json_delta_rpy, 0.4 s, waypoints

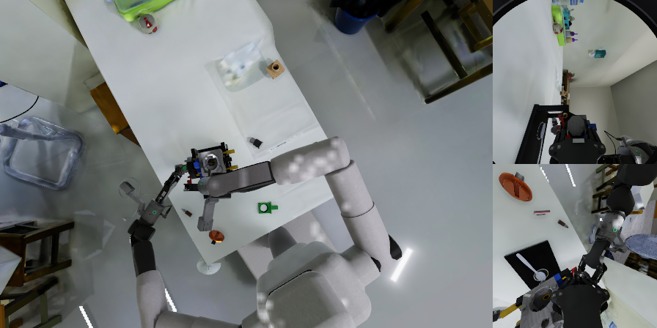R 449 153 177, 27 43 -86, 50 70 50, 0. L 526 160 150, 42 -91 -1, -1 -1 100, 40. Camera 352 -34 1318, 5 -2 -100, -55 -84 -1

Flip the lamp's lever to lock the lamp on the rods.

{"right": {"position": {"x": 14.1, "y": 2.5, "z": -4.9}, "rotation": {"roll": -0.5, "pitch": -1.0, "yaw": 0.5}}, "left": {"position": {"x": 0.0, "y": 0.1, "z": -0.1}, "grip": 0.00}}
